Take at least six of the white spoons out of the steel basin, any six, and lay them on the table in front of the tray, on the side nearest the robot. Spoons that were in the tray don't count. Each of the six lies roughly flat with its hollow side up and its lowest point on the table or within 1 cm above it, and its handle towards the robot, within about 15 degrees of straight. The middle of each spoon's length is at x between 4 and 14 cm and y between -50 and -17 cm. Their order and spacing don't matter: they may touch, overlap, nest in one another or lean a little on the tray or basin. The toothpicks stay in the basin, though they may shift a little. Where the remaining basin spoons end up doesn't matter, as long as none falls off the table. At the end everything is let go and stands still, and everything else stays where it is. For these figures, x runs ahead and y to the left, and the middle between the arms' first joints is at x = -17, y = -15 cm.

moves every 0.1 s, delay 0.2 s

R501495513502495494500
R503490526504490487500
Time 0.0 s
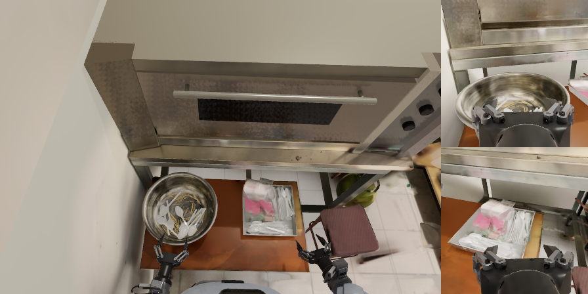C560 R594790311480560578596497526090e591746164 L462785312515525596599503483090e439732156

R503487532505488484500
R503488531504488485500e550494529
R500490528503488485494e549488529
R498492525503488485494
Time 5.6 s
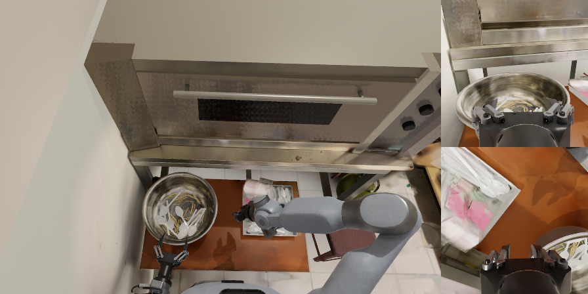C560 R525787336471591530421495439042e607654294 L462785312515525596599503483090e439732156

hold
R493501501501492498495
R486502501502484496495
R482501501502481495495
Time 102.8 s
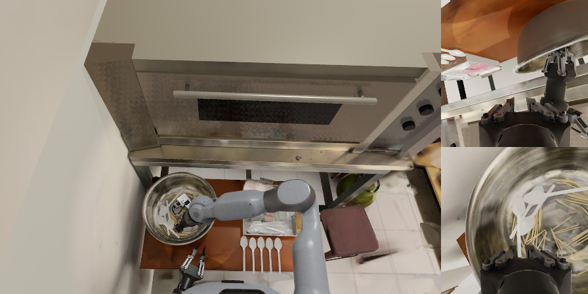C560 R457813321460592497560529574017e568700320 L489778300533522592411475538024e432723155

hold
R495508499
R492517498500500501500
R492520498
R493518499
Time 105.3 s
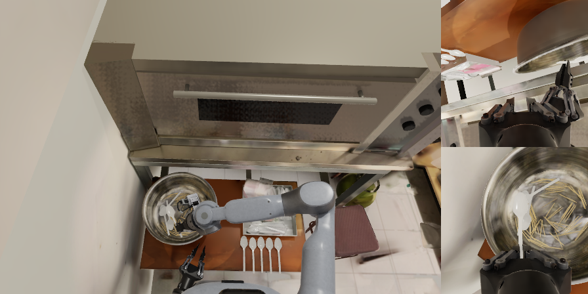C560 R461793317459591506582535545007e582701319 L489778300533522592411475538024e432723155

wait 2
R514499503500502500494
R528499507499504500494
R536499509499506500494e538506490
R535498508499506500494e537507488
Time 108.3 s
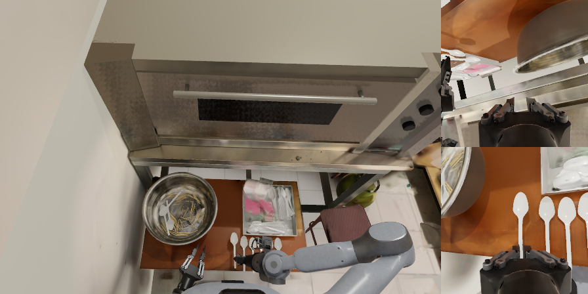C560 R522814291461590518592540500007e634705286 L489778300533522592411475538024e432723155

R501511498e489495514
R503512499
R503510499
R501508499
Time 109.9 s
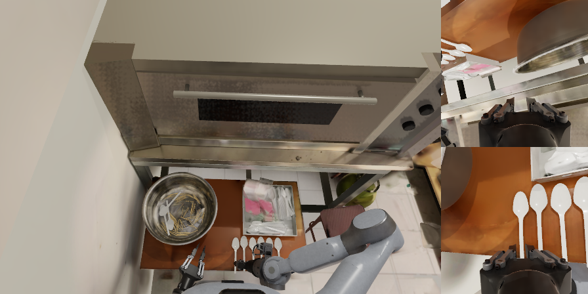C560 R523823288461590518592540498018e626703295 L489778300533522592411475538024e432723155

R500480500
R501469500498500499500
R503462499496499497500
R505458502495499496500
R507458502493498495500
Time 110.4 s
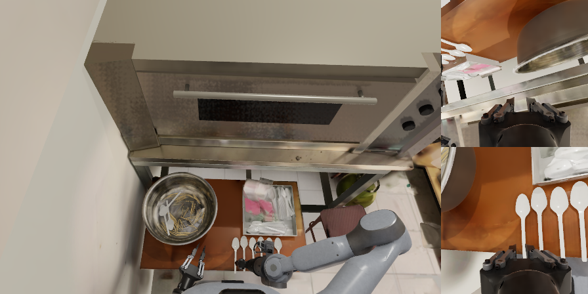C560 R524815288463592515592538497018e628696292 L489778300533522592411475538024e432723155

R508459504493498495500
R507459506494499495500e514486479
R504476505497499497500e511499486
R498491504
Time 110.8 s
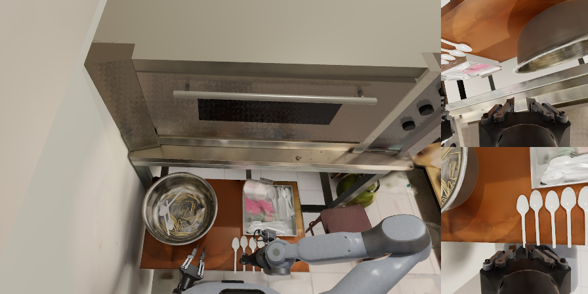C560 R528801287469595504595531495018e632684286 L489778300533522592411475538024e432723155

hold
hold
hold
hold
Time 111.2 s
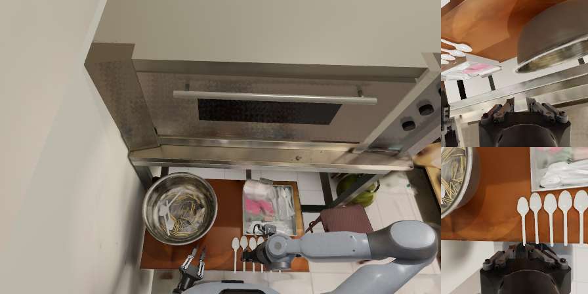C560 R528795288471596501596529495018e634684283 L489778300533522592411475538024e432723155

hold
hold
hold
hold
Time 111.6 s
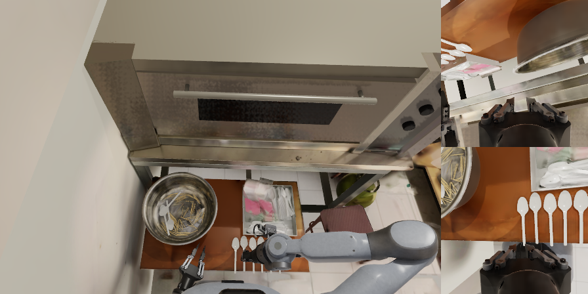C560 R529795288471596501596529495018e634684283 L489778300533522592411475538024e432723155

hold
hold
hold
hold
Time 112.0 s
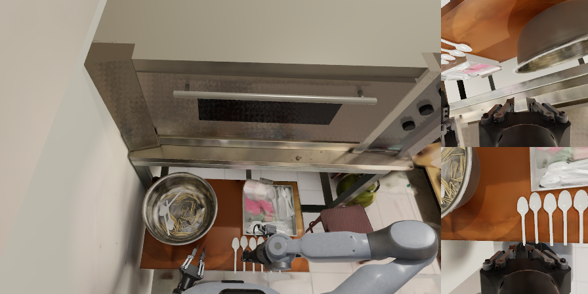C560 R529795288471596501596529495018e634684283 L489778300533522592411475538024e432723155

hold
hold
hold
hold
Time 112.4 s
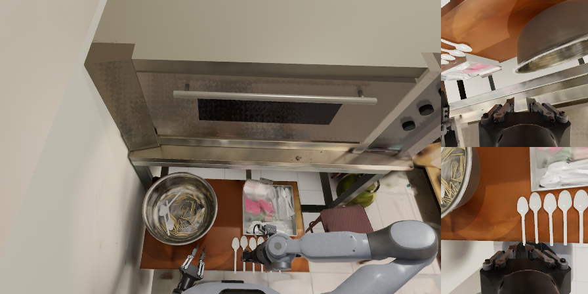C560 R529795288471596501596529495018e634684283 L489778300533522592411475538024e432723155

done
